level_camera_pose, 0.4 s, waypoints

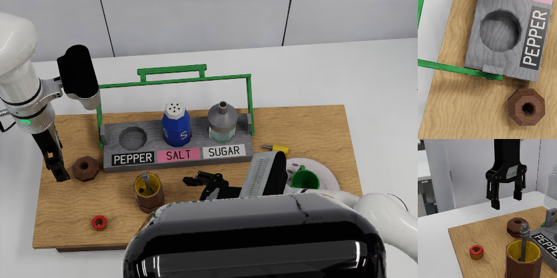R -38 802 344, -82 49 28, 33 1 95, 60. L -259 796 415, 1 100 0, 33 0 -94, 60. Camera 971, 0 87 50, 100 0 0
R491700336418549528533501595060 L435699354501600500533500406060

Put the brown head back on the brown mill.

R482704339414535538540499591061 L443709357501600500533500406061
